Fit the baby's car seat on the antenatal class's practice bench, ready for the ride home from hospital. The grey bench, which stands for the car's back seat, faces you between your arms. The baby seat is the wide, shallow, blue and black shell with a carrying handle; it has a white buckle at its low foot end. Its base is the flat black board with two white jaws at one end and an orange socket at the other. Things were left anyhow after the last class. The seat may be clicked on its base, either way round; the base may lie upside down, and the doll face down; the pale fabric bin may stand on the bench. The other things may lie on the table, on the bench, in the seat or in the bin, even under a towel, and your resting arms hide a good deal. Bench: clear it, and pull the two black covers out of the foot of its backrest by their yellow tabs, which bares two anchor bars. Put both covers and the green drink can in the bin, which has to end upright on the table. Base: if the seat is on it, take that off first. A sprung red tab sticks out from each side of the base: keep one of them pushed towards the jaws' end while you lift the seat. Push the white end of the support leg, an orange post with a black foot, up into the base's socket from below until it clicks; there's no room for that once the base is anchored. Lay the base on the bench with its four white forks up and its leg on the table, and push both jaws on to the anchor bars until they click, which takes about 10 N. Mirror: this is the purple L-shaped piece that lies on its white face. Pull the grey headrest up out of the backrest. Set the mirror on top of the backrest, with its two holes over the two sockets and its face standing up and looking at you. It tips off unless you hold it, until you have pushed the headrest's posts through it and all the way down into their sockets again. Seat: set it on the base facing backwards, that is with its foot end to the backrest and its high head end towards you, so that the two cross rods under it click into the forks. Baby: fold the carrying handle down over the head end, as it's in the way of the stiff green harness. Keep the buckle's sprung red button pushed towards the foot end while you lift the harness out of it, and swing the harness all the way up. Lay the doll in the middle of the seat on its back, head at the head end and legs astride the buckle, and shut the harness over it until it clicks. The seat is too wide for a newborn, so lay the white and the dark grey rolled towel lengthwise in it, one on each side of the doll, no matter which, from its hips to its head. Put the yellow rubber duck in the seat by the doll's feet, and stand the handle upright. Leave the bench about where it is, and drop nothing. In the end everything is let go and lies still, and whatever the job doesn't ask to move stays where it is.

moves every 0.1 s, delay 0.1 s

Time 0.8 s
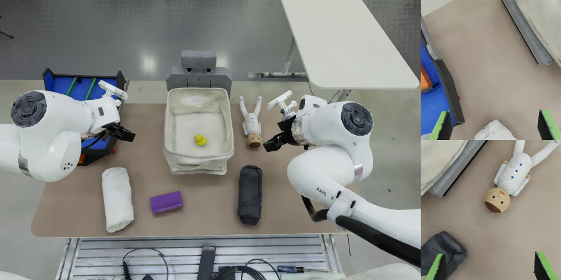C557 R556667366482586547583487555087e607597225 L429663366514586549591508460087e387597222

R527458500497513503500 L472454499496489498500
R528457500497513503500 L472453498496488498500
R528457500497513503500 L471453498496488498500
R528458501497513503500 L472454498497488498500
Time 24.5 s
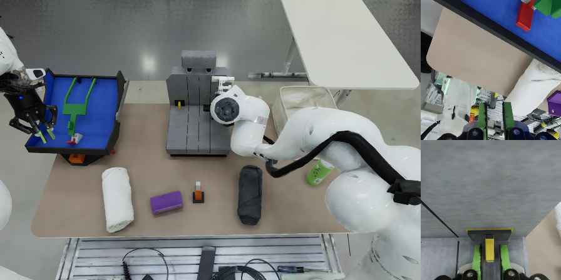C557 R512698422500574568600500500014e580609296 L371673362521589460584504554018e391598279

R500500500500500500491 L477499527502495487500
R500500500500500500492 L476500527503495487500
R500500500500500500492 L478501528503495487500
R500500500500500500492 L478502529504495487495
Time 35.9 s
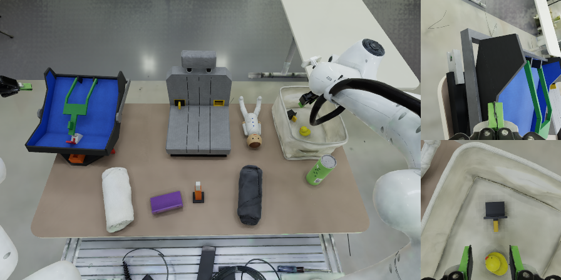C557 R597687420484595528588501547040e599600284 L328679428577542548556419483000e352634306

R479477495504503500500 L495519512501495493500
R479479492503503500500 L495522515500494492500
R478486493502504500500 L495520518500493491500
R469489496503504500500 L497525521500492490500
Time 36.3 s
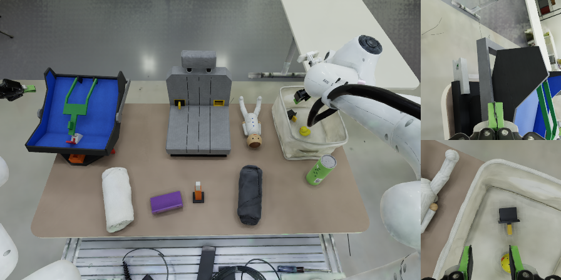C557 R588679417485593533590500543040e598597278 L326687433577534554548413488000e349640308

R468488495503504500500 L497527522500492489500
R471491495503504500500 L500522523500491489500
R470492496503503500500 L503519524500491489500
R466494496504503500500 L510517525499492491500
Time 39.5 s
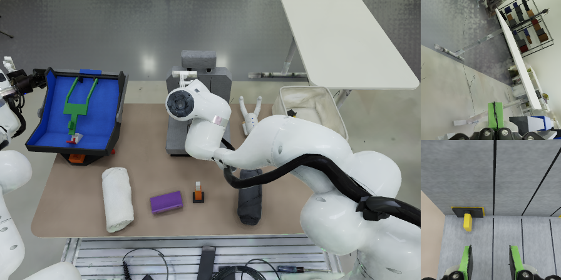C557 R478686411498576566600500504040e564613291 L340690461571514569541412477000e354652316

R480517514503502500500
R488512511
R496509511
R501507511
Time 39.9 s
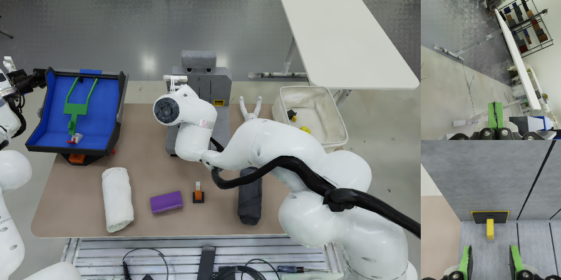C557 R471692415499574567600500501040e558620295 L340690461571514569541412476000e354652316

R500511512
R498511510
R498506507
R499503505
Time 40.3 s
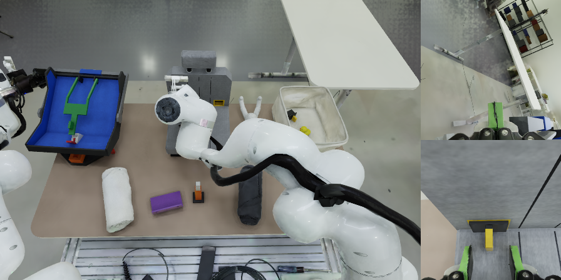C557 R471696419499574568600500501040e556623298 L340689461571514569541412476000e354652316

R500504505
R500506506
R499506506
R499505506
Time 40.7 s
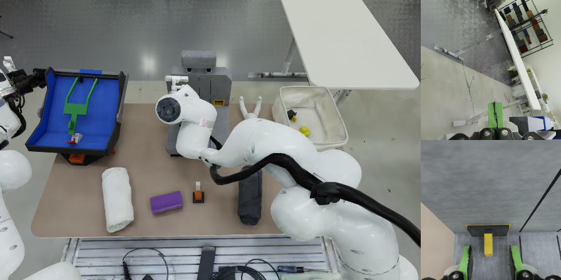C557 R471698421500574568600500501040e556624299 L340689461571514569541412476000e354652316

R499503504500500500460
R499501502500500500460
R499500500500500500463
R499500500500500500473
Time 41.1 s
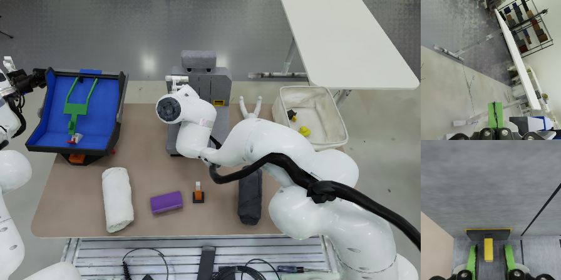C557 R471698422500573568600500501023e555626300 L340689461571514569541412476000e354652316

R499500500500500500482
R500500500500500500492
R500500500500500500492
R500500500500500500492
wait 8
R499500491 L500492499503501504500
R499499481 L500484499507502507500
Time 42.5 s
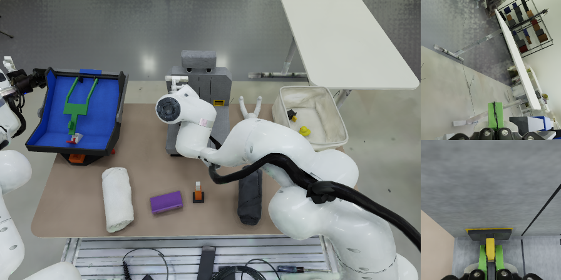C557 R471698422500574568600500501008e555625299 L340689461571514569542412476000e354652316

R500495471 L500479498508503508500
R501490469 L500481496508504507500
R511481477 L500484494507504507500
R521476484 L500484493507503506500
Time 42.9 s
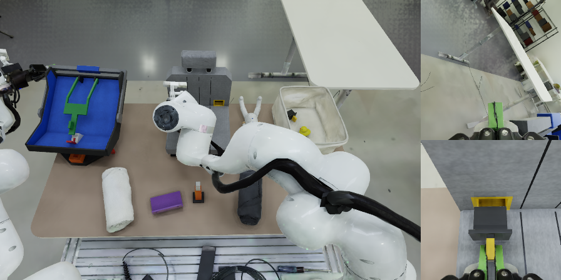C557 R471696412499574568600500501008e557619293 L340681460572515568550421464000e354649315

R521482492 L500490495504502504500
R520485493 L501490494504503504500
R523485495 L501487492506504506500
R520486497 L500489493504503504500
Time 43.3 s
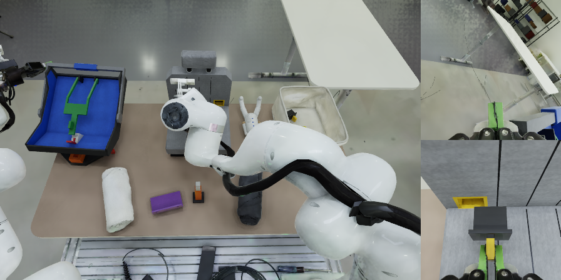C557 R479688409500574568600500500008e563611288 L340676458573515567555428457000e354646314

R521485496 L500490492504503504500
R522489495 L500490492505503505500
R532483496 L500485486506505506500
R535481496 L500483483506506507500
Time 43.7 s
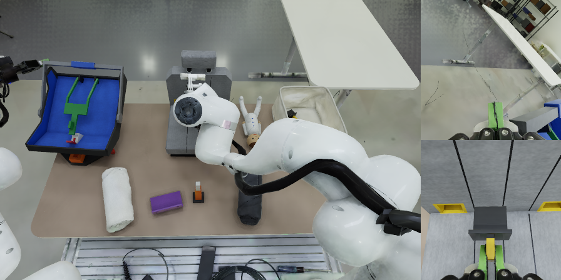C557 R488682408500573568600500500008e570606285 L340670455574516565558436449000e354643312

R532486495 L501486482505507507500
R530488497 L501489482505508508500
R533487498 L501490482504508507500
R534487498 L500491483503507506500
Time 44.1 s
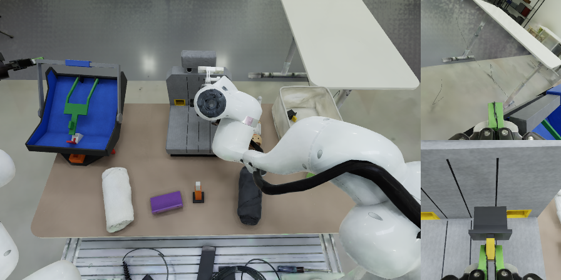C557 R502675408500573568600500500008e578601279 L340664448578519559559447439000e353639310

R533490498 L501497491502504503500
R533490499499499500492 L501501496
R530492499497499500492 L501504500
R526493499497500500492 L500502500
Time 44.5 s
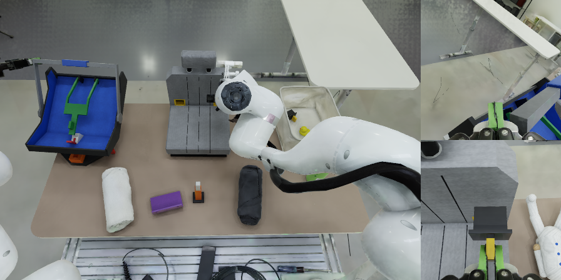C557 R516670409500574567600500500008e584598275 L340662445580521556558451435000e352638309

R520495499
R511499498
R509499498498499500492
R509498499
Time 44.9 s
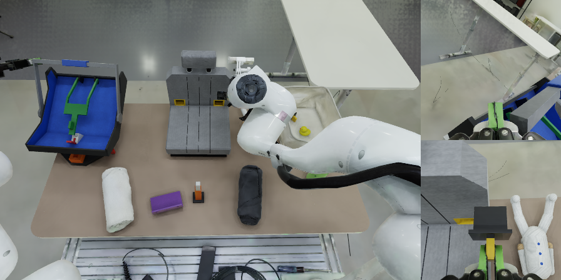C557 R523669410500576565600500500008e588596273 L340662445580521556558451435000e352638309

R512497499
R509498498499500500492
R507499497
R507498499
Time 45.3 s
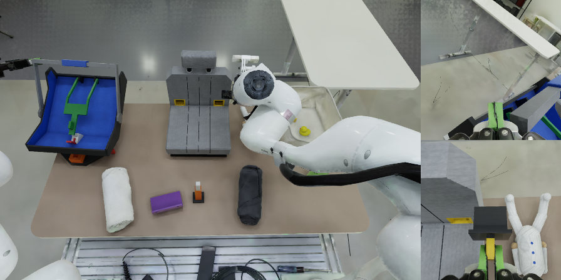C557 R527668410500577564600500501008e589596272 L340662445580521556558451435000e352639309

R508498499
R507499498499500500492
R505499498
R502500498
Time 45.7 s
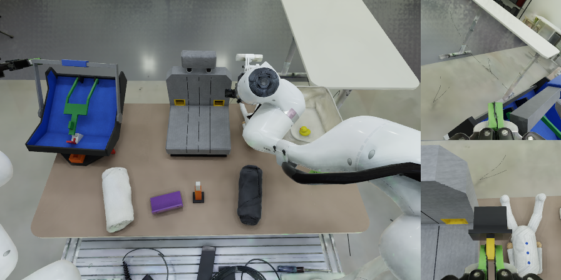C557 R530667410500577563600500500008e590596271 L340662445580521556558451435000e352639309

R500500498
R500500498
hold
hold
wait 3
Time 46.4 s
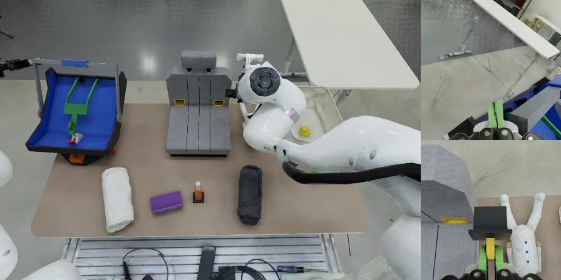C557 R530667410500578563600500501008e590596271 L340662445580521556558451435000e352638309

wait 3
R514498501498500500492 L500496490503503504500
R528496503497500500492 L500491481505507508500
R537495504496500500492 L500487474506510509500
R533497503496500501492 L500487474507510509500
R529500502496500501492 L501492476508509508500
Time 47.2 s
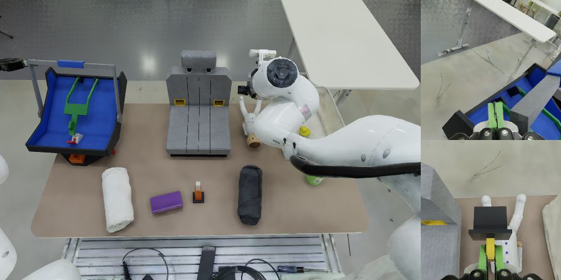C557 R541666412500580560600499500008e593595269 L340658438583526549555462426000e352636307

R532499504496500501492 L501493475508509509500
R533499504496500500492 L501493473508510509500
R532500504496499500492 L500495473508510509500
R531501505496500501492 L500497475509510508500
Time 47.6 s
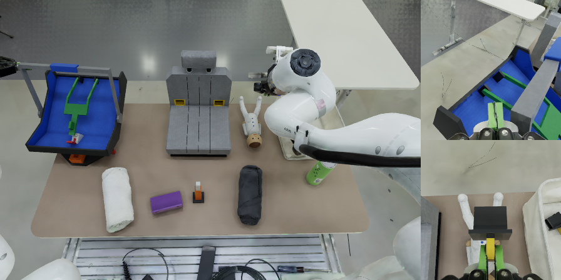C557 R555666413501583556600499500008e595595268 L341655428586532540548478415000e351632304

R532502505496500501492 L500498476509509507500
R532503506496500500492 L500499479508508506500
R531504507496500501492 L500501481508508506500
R531506508496500501492 L501501490504505504500
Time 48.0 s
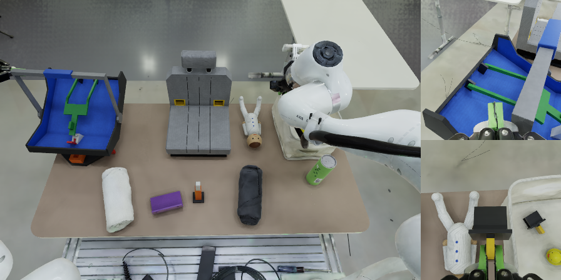C557 R569667415501586551600500499008e597595269 L341654418587536533538494408000e352628301

R531507508496499501492 L500501497
R530508507496499500492
R530509508497500500492
R530511508497500500492
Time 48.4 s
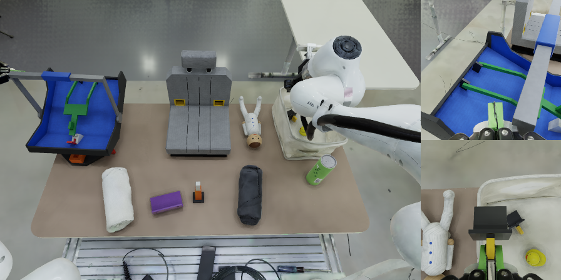C557 R583670418500589546600500500008e598595272 L341654417587537531535497406000e352628301

R529513508496500501492
R528515508496500501492
R527516508496500501492
R525520507497500500492
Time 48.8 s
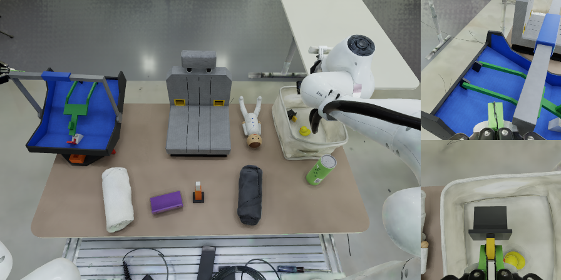C557 R595676421500591541600500499008e597597277 L341654417587537531535497406000e352628301

R524521507497500500492
R521524508497500501492
R519526508496500501492
R516529507496500500492
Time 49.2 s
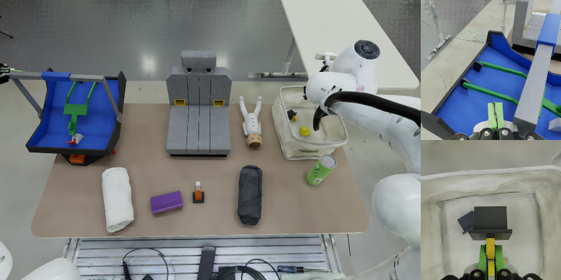C557 R605685423500593536600500499008e597599284 L341654417587537532535497407000e352628301

R512530505497500500492
R507531504497500501492
R505529504
R502520504499500500492
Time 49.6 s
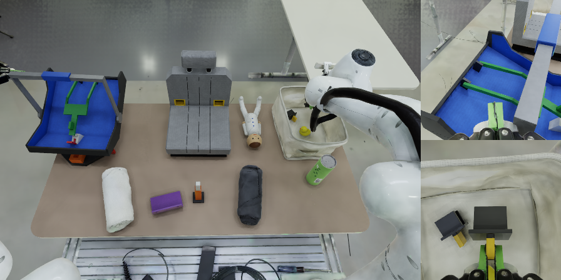C557 R610698424500595531600500499008e596603291 L341654417587537532535497407000e352628301

R500514503
R499513501
R500515502
R500514503
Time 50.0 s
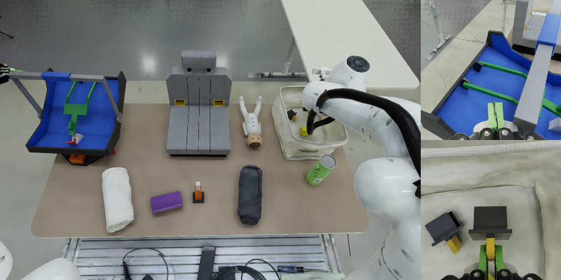C557 R610705424501595530600500499008e596605294 L341654417587537532535497407000e352628301

R500509502
R499505501
R500505501
R500507502
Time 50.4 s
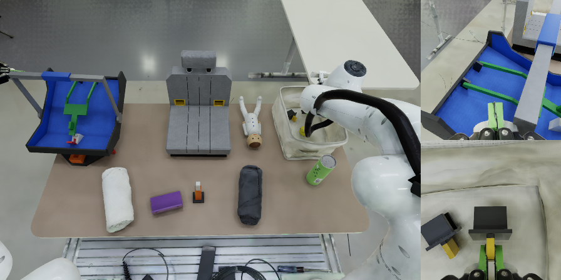C557 R610708424501595530600500499008e595606295 L341654417587537532535497407000e352628301

R500509502
R499508502
R499504502
R500501502
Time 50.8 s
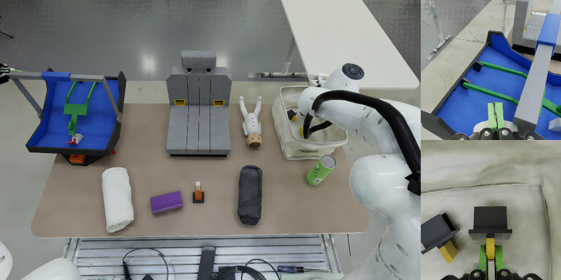C557 R610711424501595530600500499008e595606296 L341654417587537532535497407000e352628301

hold
hold
hold
hold
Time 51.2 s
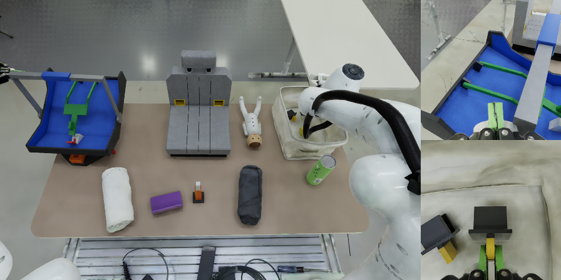C557 R610711425500595531600500499008e595606296 L341654417587537532535497407000e352628301

hold
hold
hold
R500499500499500500520 L499490504
R500499500499500500520 L497481509
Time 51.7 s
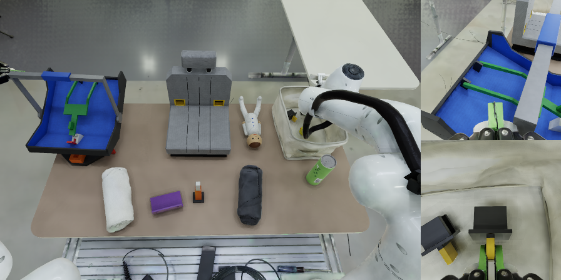C557 R610711425500595531600500499009e595607296 L341654417587537532535497407000e351628301

R500499500499500500520 L500469505500500502500
R501500499500500500511 L503466499500501504500
L504476496499500503500
R500486495 L506486491498502505514
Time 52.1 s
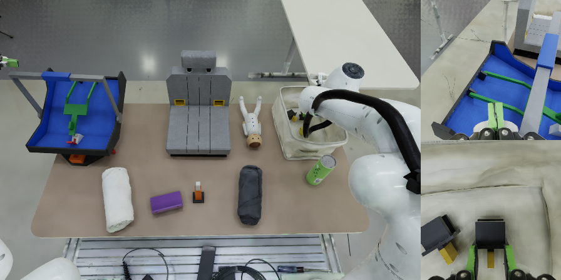C557 R610711425500595530600500499029e595606296 L341642418586540532535499407000e350631302

R499471490 L508494487498503506500
R499461485 L510487483497504508500
R500476489 L507488488498502505492
R498483488500498500500 L507497486497504505495
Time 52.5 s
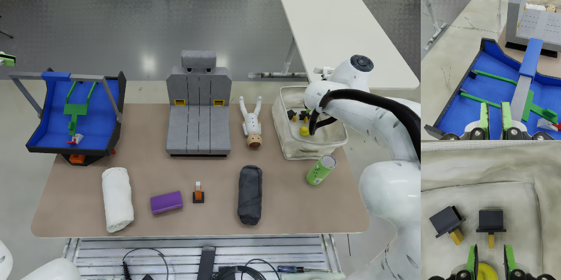C557 R610700422500595531600501499029e597602290 L344637413583549527532499405013e353627301

R496480485500496500500 L509502482497505507500
R494470481501496500500 L512497478497506510505
R490472477500494501500 L515494476496506513507
R484483477501493501500 L517499474495508515506
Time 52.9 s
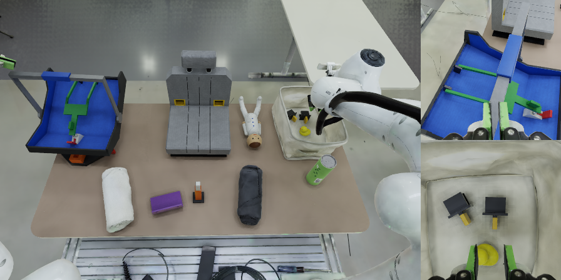C557 R608690416498595531600501505029e599598281 L348636406578559519525498403010e357622299

R477487478501492501500 L520500479496508517510
R474485479502492501500 L521498483497507518506
R473487481501492501500 L519500489497507518510
R472490483501492501500 L519502494498507518506
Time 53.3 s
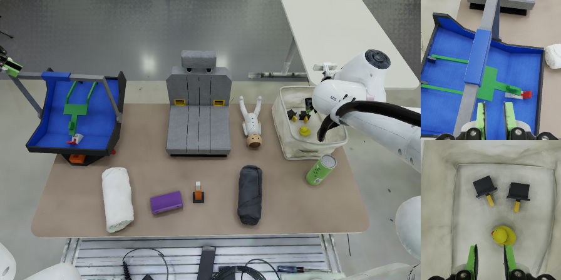C557 R599684407492594532599503516029e601595271 L356635398563577507515497401021e366614297

R470492484501492501495 L518502498498507519510
R469492485501492502495 L518501499499506519506
R469494486501492502495 L517500502500506519522
R469494487502492502500 L516502505501505519518
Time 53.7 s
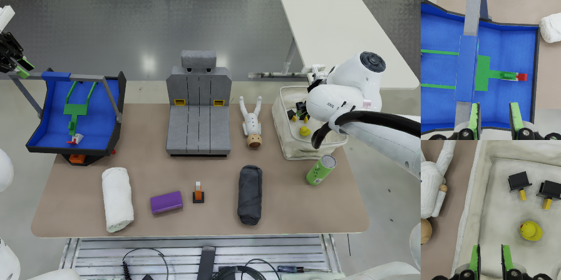C557 R586680401486594533596504528024e602594264 L364635398540592499505497400033e376610297

R467496488502492502500 L516503509501505520516
R467496488502492502500 L517502513502504519507
R468497489501493502500 L516502515502504519500
R467496490501493502500 L515503516503504519500
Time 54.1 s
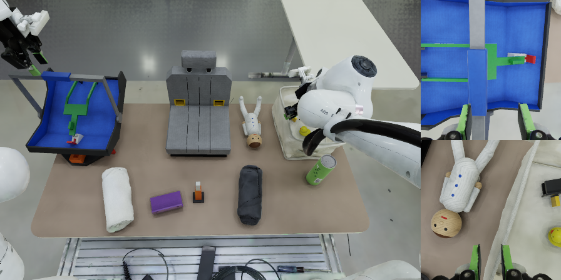C557 R573679396480592533592506539023e602593260 L371636403513599499498499400050e385608297

R466497490501492502500 L509501509502502511500
R467498491502492503500 L503501502
R467499491502493503500 L493500497
R467499491502493503500 L497499498
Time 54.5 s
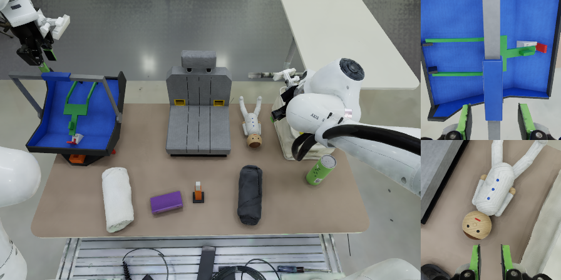C557 R559678392474591532587508550023e602593259 L373636407499600501496501400050e390608297

R466499491501493502495 L504500498
R467500492501493503495 L501500498
R466501493501493503500 L498500498
R466501494502493503500
